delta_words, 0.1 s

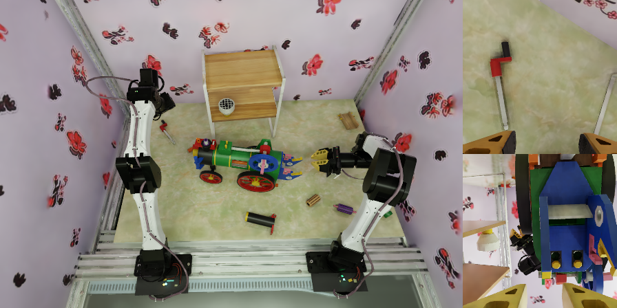R 296 813 469, -96 23 15, -16 -1 -99, 21. L -288 747 686, -2 83 56, 87 -26 42, 41. Camera 961, -2 85 53, 100 2 0

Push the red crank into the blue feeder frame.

R right 0 tipaway 0 open 1 L left 18 down 31 away 19 ccw 3
